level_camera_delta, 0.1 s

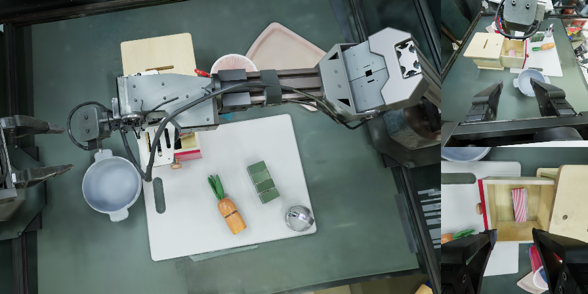R -95 565 156, 1 99 11, -17 -11 98, 45. L -280 541 110, 77 59 25, 31 0 -95, 63. Camera 705, 0 98 21, 100 0 0

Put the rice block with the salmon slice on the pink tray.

R497501507499501502499 L500500500500500500500
